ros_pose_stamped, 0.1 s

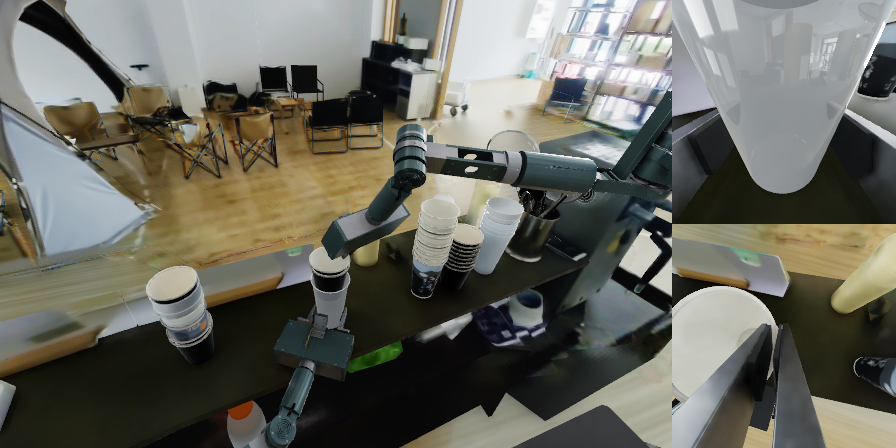R 596 -221 205, 49 14 -86, 26 -96 0, 5. L 585 -181 35, 81 -58 -7, -58 -81 0, 62. Base. Head -20 35. Camera 99 -19 654, 77 -28 -58, -33 -94 1
right_pose: {position: {x: 0.5965, y: -0.2207, z: 0.2045}, orientation: {x: -0.956, y: -0.128, z: -0.263, w: 0.036}}
right_gripper: {position: 0.0054}
left_pose: {position: {x: 0.5851, y: -0.1807, z: 0.0351}, orientation: {x: 0.697, y: -0.224, z: 0.649, w: 0.207}}
left_gripper: {position: 0.0622}
base: {forward: 0.0000, left: 0.0000, turn_left: 0.000}
head: {pan: -0.352, tilt: 0.618}

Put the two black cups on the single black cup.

right_pose: {position: {x: 0.5943, y: -0.2220, z: 0.2179}, orientation: {x: -0.957, y: -0.129, z: -0.258, w: 0.034}}
right_gripper: {position: 0.0024}
left_pose: {position: {x: 0.5851, y: -0.1806, z: 0.0350}, orientation: {x: 0.697, y: -0.224, z: 0.648, w: 0.207}}
left_gripper: {position: 0.0595}
